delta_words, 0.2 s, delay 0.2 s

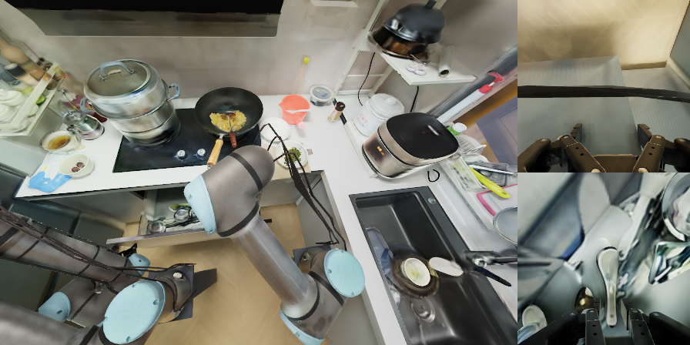R -204 1013 259, 1 99 -11, -72 8 69, 32. L -556 892 60, -4 78 62, -100 -1 -6, 78. Camera 773, 6 89 46, 100 -7 0

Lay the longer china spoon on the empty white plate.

R left 3 down 38 near 5 tipaway 0 open 1 L tipaway 0 close 1
